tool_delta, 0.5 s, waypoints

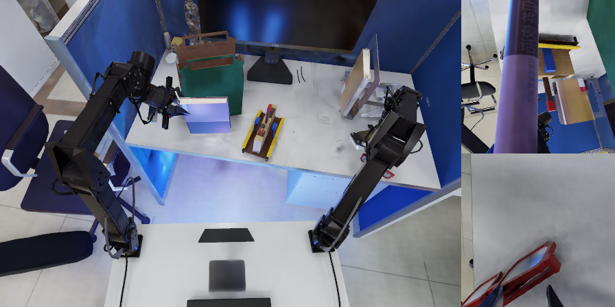R 531 816 467, 0 94 -33, -2 33 94, 31. L -123 628 518, 71 69 13, 0 -19 98, 19. Camera 858, 1 86 50, 100 -1 0

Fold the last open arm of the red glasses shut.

R510504512501500500529 L500500500500500500481
